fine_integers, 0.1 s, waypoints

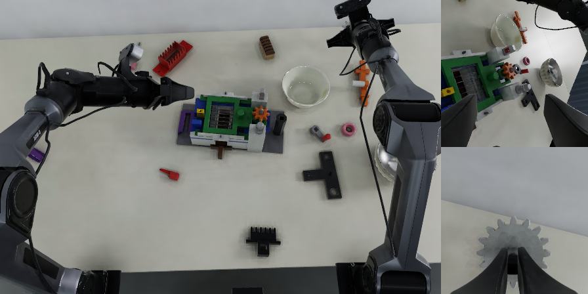R 648 -370 86, 74 -19 -65, 8 -93 36, 9. L 374 89 217, 24 -85 -48, -42 -53 74, 60. Camera -17 -1 830, 40 1 -92, -2 -100 -2
64752,-37014,8591,25870,3183,11199,864,37370,8926,21711,20877,-3187,5140,6014

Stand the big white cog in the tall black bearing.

59308,-32135,10940,26971,3904,9358,0,37390,8973,21726,20860,-3255,5217,5994
